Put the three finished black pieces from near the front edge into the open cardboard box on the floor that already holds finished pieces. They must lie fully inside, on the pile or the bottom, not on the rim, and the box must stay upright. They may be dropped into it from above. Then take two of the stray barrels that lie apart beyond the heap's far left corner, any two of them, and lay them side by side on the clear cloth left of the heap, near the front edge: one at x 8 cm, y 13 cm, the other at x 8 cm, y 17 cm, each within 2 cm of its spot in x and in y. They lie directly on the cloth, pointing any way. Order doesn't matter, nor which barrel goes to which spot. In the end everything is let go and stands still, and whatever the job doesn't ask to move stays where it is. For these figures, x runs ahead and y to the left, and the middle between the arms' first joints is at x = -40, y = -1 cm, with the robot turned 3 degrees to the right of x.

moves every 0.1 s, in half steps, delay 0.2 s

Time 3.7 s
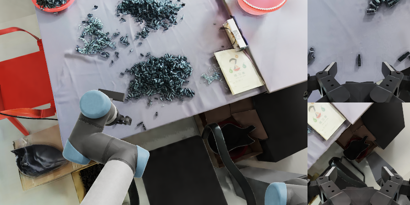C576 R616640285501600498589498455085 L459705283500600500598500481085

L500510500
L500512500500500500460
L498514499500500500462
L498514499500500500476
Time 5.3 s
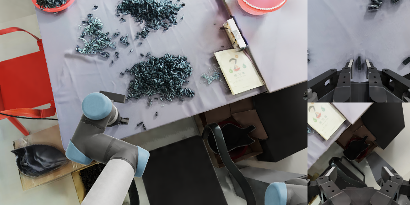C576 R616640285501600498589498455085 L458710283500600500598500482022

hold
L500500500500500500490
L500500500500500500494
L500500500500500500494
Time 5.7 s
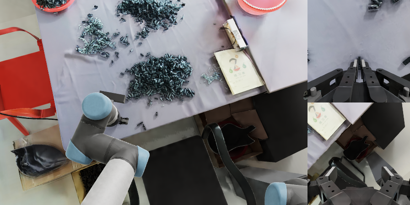C576 R616640285501600498589498455085 L458710283500600500598500482006

L500500500500500500494
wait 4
L500492500
L500484500
L500472500
L500460500
L500462503
L502468504
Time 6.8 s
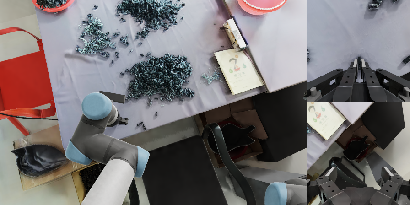C576 R616640285501600498589498455085 L458709282499600499598500482006

L501476506
L502484507
L502486507
L502490507
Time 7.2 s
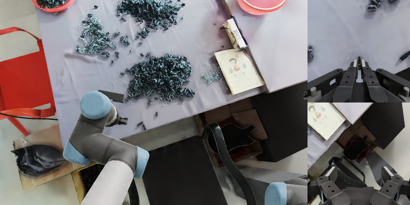C576 R616640285501600498589498455085 L458706282499600499598500482006

L502492504
L500496503
hold
hold
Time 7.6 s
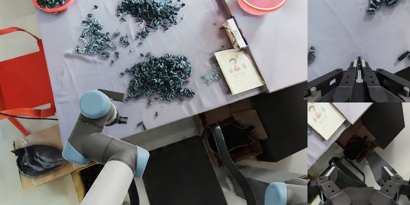C576 R616640285501600498589498455085 L458705282500600500598500482006

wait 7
L487500485500496500494
L455492447500488500494
L410484391500474500494
L365478326500458500494
L331482261500446500494
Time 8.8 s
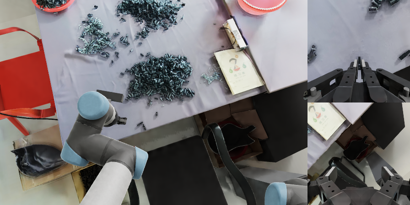C576 R616640285501600498589498455085 L457704281500600500599500483006

L361488298500454500494
L359504265500448500494
L403508325500462500494
L398524296500456500494
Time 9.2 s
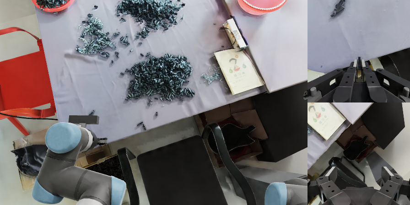C576 R616640285501600498589498455085 L439702258500600500600500502006

L403538280500454500494
L410546277500454500494
L428544309500462500494
L452534366500472500494
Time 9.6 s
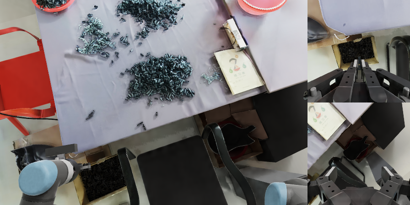C576 R616640285501600498589498455085 L428703237500600500598500517006

L474522419500484500494
L488514457500492500494
L494506478
L497504490
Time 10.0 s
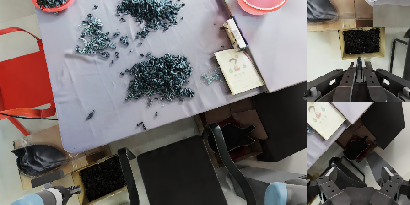C576 R616640285501600498589498455085 L420708215500600500595500532006

L499502494
hold
hold
hold
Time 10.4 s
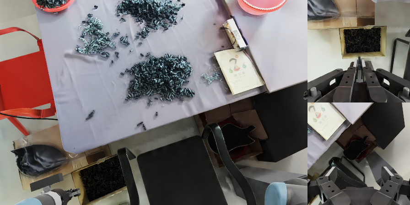C576 R616640285501600498589498455085 L419709213500600500594500533006

hold
hold
L499498502500500500516
L499496502500500500516
L500496500500500500516
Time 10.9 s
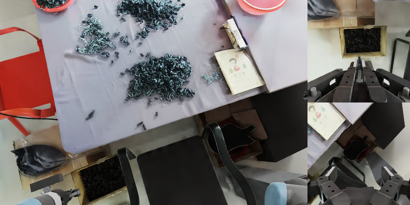C576 R616640285501600498589498455085 L419709213500600500594500534006

L500496503500500500516
L500496503500500500508
L500496503
L500496503
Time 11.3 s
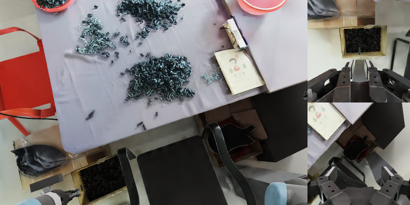C576 R616640285501600498589498455085 L419709213500600500594500534022

L500496503
hold
hold
hold
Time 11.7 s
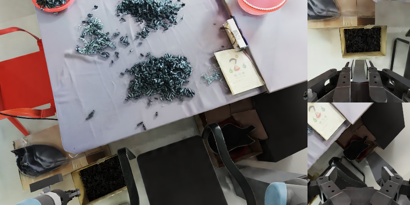C576 R616640285501600498589498455085 L419709213500600500594500534022

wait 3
L509496517
L532484566500496500500
L575468635
L633458706500492500500
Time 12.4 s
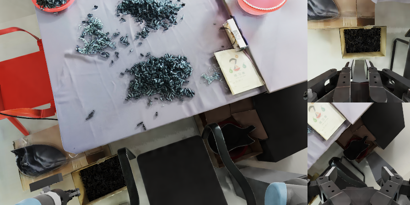C576 R616640285501600498589498455085 L419708214500600500594500534022

L620466680500492500500
L675470718500490500500
L639482660500492500500
L695492688500492500500
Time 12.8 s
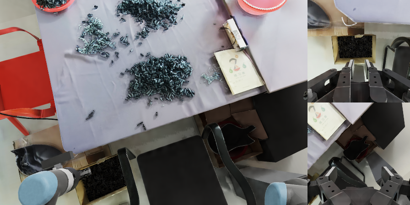C576 R616640285501600498589498455085 L429704230500600500593500536022

L655498639500494500500
L710510660498492499500
L665512617497494500500
L706522623497492500500
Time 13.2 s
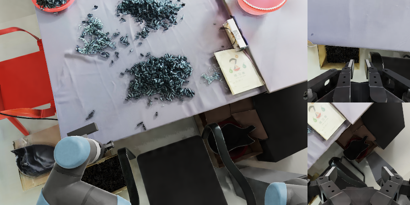C576 R616640285501600498589498455085 L451701255500600501592500540022

L716530610499492502500
L696530590500494500500
L647526562
L594520536
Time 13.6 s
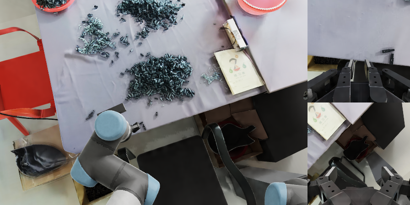C576 R616640285501600498589498455085 L470702268500600500591500542022

L550514517
L524508508
L510506503
L504504501
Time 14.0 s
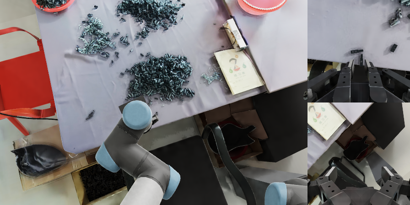C576 R616640285501600498589498455085 L488705276500600500590500544022

hold
hold
hold
hold
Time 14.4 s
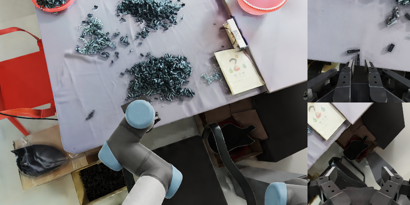C576 R616640285501600498589498455085 L489706276500600500590500544022

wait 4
L497508498500504500500
L496514499500508500500
L497518500500512500500
L497522500499510502500
L498524499499506502500
L498522499
L498518499
